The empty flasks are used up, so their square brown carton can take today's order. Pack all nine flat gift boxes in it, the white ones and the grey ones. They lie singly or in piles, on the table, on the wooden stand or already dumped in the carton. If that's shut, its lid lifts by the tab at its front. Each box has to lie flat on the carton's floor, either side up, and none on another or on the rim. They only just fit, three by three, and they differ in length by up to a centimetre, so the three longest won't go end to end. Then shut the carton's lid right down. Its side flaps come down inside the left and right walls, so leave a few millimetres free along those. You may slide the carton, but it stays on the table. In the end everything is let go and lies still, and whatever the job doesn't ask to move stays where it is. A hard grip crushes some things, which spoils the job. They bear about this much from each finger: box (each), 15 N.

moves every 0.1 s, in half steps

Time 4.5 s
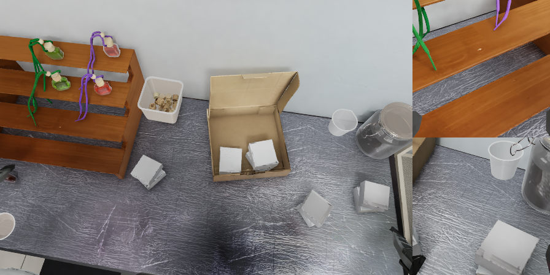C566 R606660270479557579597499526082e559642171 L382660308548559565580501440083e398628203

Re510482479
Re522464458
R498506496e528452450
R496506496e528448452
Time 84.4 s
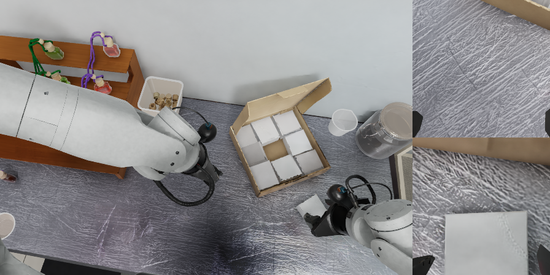C566 R571693283482593533589500546071e618589204 L497671307521595521571500430081e419562290

R500506500
hold
hold
R502514502
R502524502
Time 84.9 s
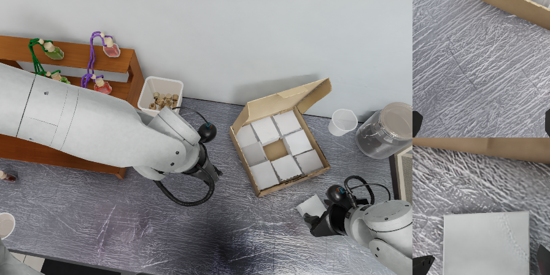C566 R571695283482593533589500546071e618590205 L497671307521595521571500430081e419562290

R502528500
R502526500
R502516500500500500495
R502506498500500500495
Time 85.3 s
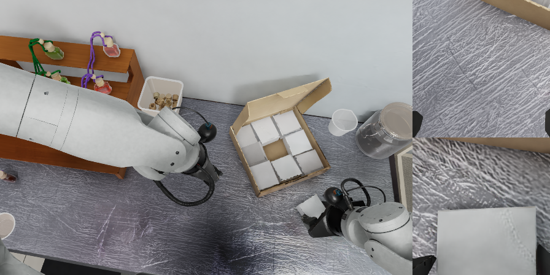C566 R571699283482593533589500546068e618592206 L497671307521595521571500430081e419562290

R500500500500500500491
R500500500500500500491
R500500500500500500491
R500500500500500500491
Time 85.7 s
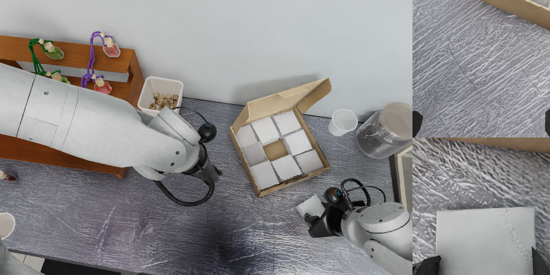C566 R571699283482593533589500546057e618592206 L497671307521595521571500430081e419562290

R500500500500500500491
R500500500500500500491
R500500500500500500495
R500500500500500500495
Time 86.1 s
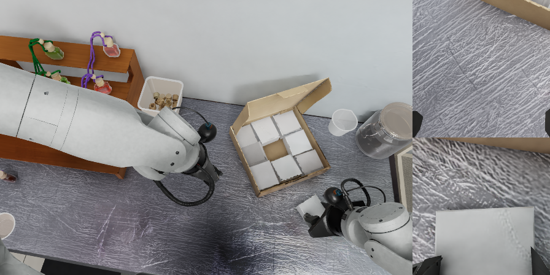C566 R571699283482593533589500546056e618592206 L497671307521595521571500430081e419562290

R500474500500500500495
R500450500500500500506
R490422527502502500500
R480410547502504500500
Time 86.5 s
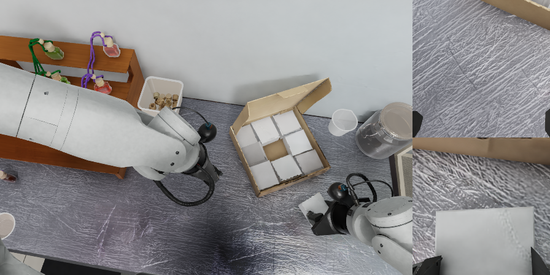C566 R570689284483593531590502545056e618590206 L497671307521595521571500430081e419562290

R463430585504508498500
R449460610504512498500
R444476616504510500500
R453480611504512500500
